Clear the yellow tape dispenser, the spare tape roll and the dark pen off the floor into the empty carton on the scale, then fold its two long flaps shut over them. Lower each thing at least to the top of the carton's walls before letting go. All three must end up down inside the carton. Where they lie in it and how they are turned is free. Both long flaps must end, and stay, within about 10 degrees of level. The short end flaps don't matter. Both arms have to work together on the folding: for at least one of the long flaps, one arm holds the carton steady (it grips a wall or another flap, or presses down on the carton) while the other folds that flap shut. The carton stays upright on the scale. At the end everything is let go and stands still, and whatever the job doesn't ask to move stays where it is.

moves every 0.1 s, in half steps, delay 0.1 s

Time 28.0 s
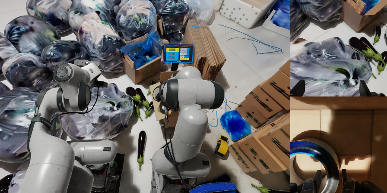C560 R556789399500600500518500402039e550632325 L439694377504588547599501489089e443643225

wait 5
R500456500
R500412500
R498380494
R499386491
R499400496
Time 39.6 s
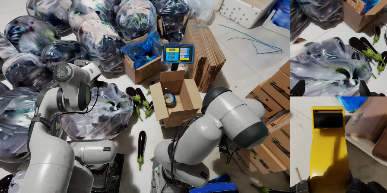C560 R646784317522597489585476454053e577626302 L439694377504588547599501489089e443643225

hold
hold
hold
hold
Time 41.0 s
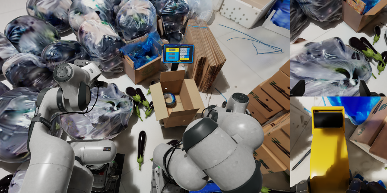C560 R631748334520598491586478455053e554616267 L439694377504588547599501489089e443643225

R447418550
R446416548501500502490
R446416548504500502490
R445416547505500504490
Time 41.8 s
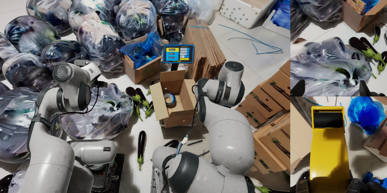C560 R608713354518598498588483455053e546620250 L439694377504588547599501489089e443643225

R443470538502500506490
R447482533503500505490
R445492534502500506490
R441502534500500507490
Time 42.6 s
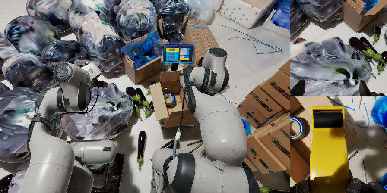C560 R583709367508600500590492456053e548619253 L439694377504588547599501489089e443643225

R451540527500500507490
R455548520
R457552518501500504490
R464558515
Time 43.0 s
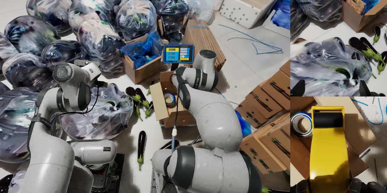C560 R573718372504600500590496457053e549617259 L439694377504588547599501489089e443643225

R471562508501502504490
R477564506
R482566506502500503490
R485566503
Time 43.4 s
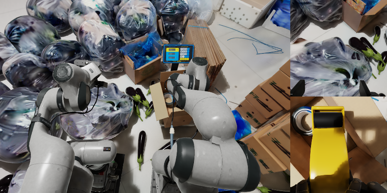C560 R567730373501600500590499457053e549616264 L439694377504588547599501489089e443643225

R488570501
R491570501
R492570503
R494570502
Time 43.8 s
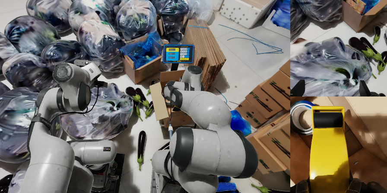C560 R565745373501600500590499457053e550616272 L439694377504588547599501489089e443643225

R495570503
R495572503
R497568502
R497568502
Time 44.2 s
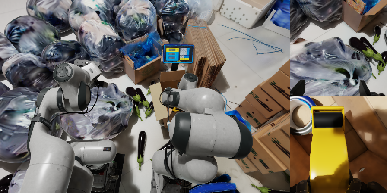C560 R564759372501600500590499457053e550616284 L439694377504588547599501489089e443643225

R498568504
R498570504
R498558504
R501544504
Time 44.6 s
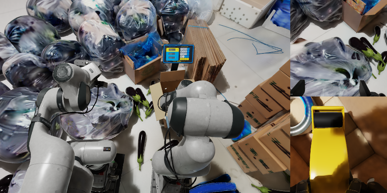C560 R563773372501600500590499457053e550618298 L439694377504588547599501489089e443643225

R500536503
R500538503
R500532503
R501522504
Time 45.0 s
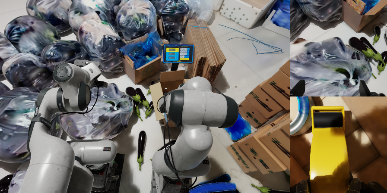C560 R563781372501600500590499457053e550621306 L439694377504588547599501489089e443643225

R501508502501500502519
R500506500501500502519
R500506500500500500519
R500504500499500498512
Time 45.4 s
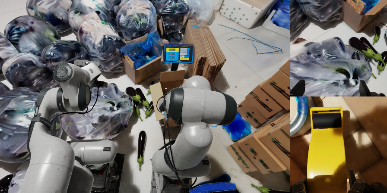C560 R563782373500600501590501457065e550622308 L439694377504588547599501489089e443643225

hold
hold
hold
hold
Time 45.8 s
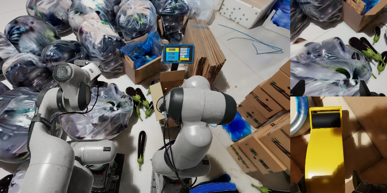C560 R563782373500600500590500457073e550622308 L439694377504588547599501489089e443643225

hold
hold
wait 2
R500452500
R500404500
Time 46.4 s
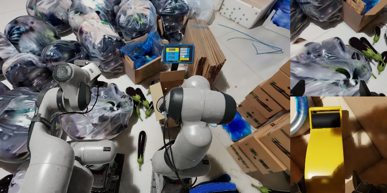C560 R563782373501600500590500457073e550622306 L439694377504588547599501489089e443643225

R498368494
R497376490
R499390496
R500388497
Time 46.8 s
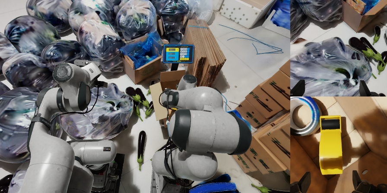C560 R563757373500600501590500457073e550616282 L439694377504588547599501489089e443643225

R502382496
R501384494
R499434496
R499482496
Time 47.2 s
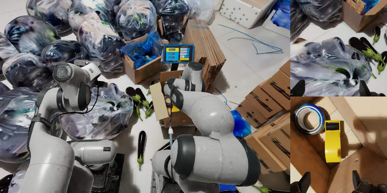C560 R563734373500600501590500457073e550616266 L439694377504588547599501489089e443643225

R500514497
R501504502
hold
hold
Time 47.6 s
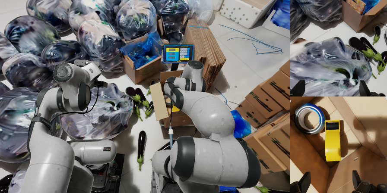C560 R563734373501600500590500457073e550616265 L439694377504588547599501489089e443643225

hold
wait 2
R515458487
R530416474
R544416459500504500500
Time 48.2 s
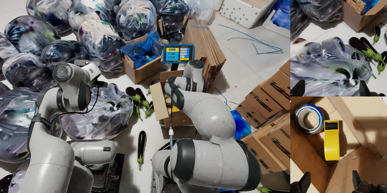C560 R565729372501600501590500457073e549617262 L439694377504588547599501489089e443643225

R545456453500510500500
R544488462499510498500
R547490459499516498491
R549490455496524498491
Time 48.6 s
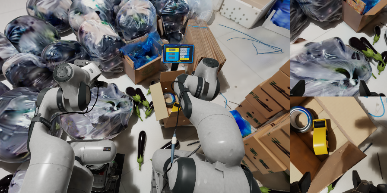C560 R575719363501600500587499450071e548620250 L439694377504588547599501489089e443643225

R551500454498524497493
R547510459498524497495
R546516458498528497495
R546528458495528496491
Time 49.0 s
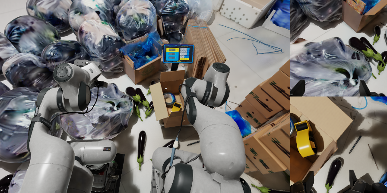C560 R585719353502600498576497435060e544621245 L439694377504588547599501489089e443643225

R544532462495528496495
R540544467495526496490
R540552469495526496493
R533550474495524496500
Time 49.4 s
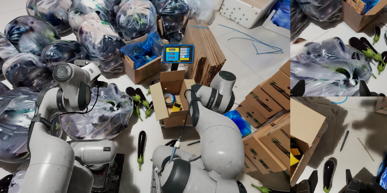C560 R594727345504600493561492421049e542621247 L439694377504588547599501489089e443643225

R529552479495520496495
R526558481495518496495
R524564483495518496500
R521566485496516498500
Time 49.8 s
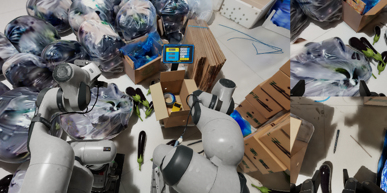C560 R599739340505599488547487413042e543619254 L439694377504588547599501489089e443643225

R519564489498512497500
R516564491498510497500
R513566494499508498495
R510568493499508498495
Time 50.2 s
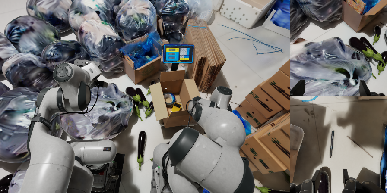C560 R602752337505599485539485409041e547616265 L439694377504588547599501489089e443643225

R511568495499508498500
R508568497
R509568499500504497500
R506566498
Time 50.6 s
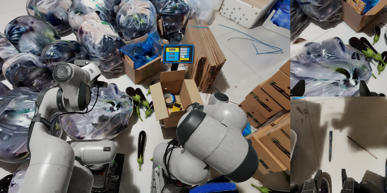C560 R604766335505599484535484408037e554616278 L439694377504588547599501489089e443643225

R503568498499504498500
R506568498
R508568501499504498500
R508570501
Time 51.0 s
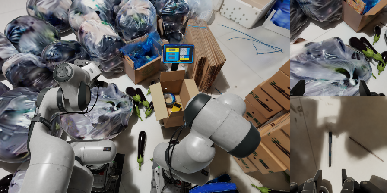C560 R604780334505598483533483407037e562619293 L439694377504588547599501489089e443643225

R506570501
R504570499502502499500
R506568498
R507560495
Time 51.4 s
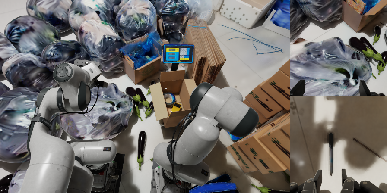C560 R605795334505599484531483407037e570626309 L439694377504588547599501489089e443643225

R507552495
R506542498
R503524500
R504520499
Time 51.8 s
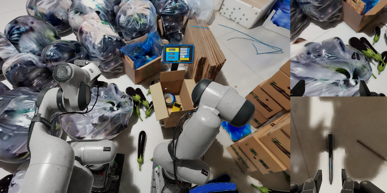C560 R605804333505599484531483407037e575634319 L439694377504588547599501489089e443643225

R503518498
R503522498
R503520500
R503516500
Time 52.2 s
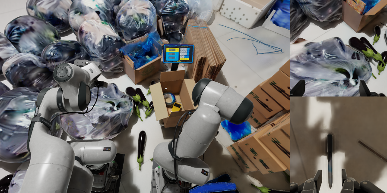C560 R605808332505599484531483407037e577638323 L439694377504588547599501489089e443643225

R503516500
R503516500
R503514500
R503508500
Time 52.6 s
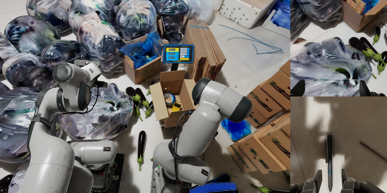C560 R606811332505599484531483407037e578640325 L439694377504588547599501489089e443643225

hold
hold
hold
hold
hold
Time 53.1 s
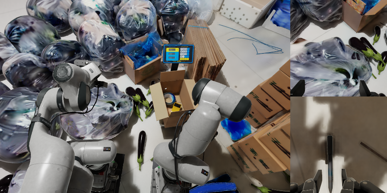C560 R606812332505599484531483406037e578641326 L439694377504588547599501489089e443643225

hold
hold
R502524499
R503548498500502500500
R503554500
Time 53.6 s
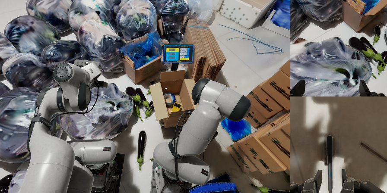C560 R606814331505599484531483406037e579643328 L439694377504588547599501489089e443643225

R501540504
R501518504
R500512500
R498506501500500500464
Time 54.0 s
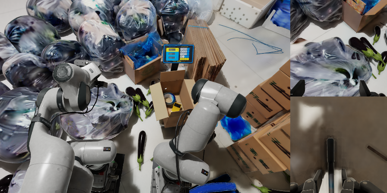C560 R607822332505598484530483406037e582651334 L439694377504588547599501489089e443643225

R498504501500500500464
R499504498500500500467
R500504497498500501478
R500502497498500501487
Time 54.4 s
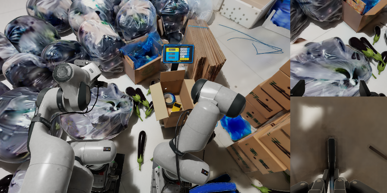C560 R606822332506599484530483406012e581651334 L439694377504588547599501489089e443643225

R499502498498500501490
R499502498500500500490
R499502498500500500490
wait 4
R499490498
R499478498
R500434500
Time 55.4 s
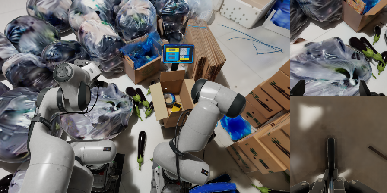C560 R606822332505598483530482406011e581649332 L439694377504588547599501489089e443643225

R500400500
R498382497
R495390496
R496440498
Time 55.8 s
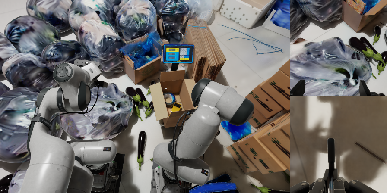C560 R607803332505598484530483406011e575634320 L439694377504588547599501489089e443643225

R496480498
R499508498
R500502503
R500496503
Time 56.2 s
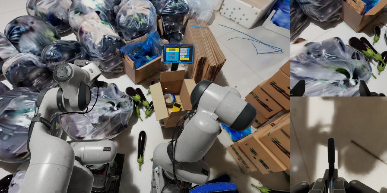C560 R607798332505598483530482406011e572629314 L439694377504588547599501489089e443643225

R497496500
hold
hold
hold
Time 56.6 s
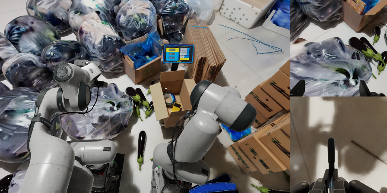C560 R607798332505598483530483406011e571628312 L439694377504588547599501489089e443643225

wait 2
R499454506
R498406511
R496374515
R495382513
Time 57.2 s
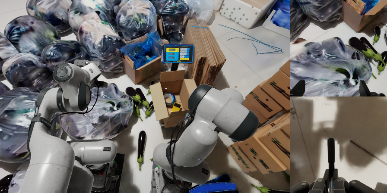C560 R607785334506599484530483406011e565622301 L439694377504588547599501489089e443643225

R497398517
R496396522
R494390526498502501490
R492390527
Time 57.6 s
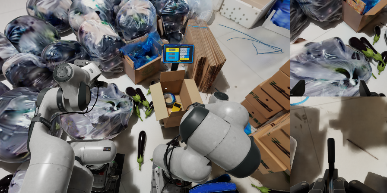C560 R606762338506598484530483406011e555616277 L439694377504588547599501489089e443643225

R489392530501502502490
R486394532
R478396538501504502490
R472398544500506500490
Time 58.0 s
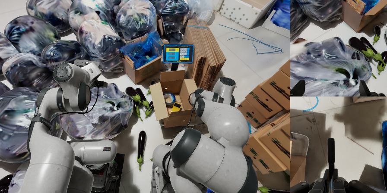C560 R604739344505599485528484405011e548616263 L439694377504588547599501489089e443643225

R461414552502508499490
R455426554502508499490
R453456558501506502490
R457476557501506502490
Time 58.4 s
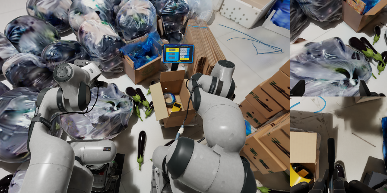C560 R596722355506599486523485404011e546617260 L439694377504588547599501489089e443643225

R462492554
R459504553498504501490
R459512556
R462520554
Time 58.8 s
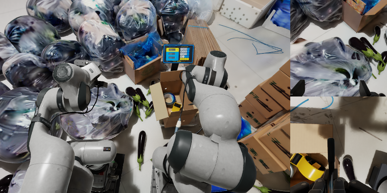C560 R587721366505599485520485403011e547616267 L439694377504588547599501489089e443643225

R463524555498502501490
R461526552
R461530555498502501490
R462532554
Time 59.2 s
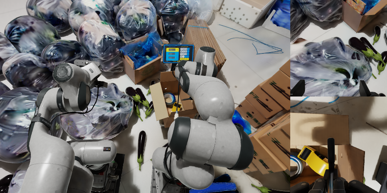C560 R579726376504599484519483403011e549616278 L439694377504588547599501489089e443643225

R464530553498502501490
R464532553
R462536554
R463538551501502502490
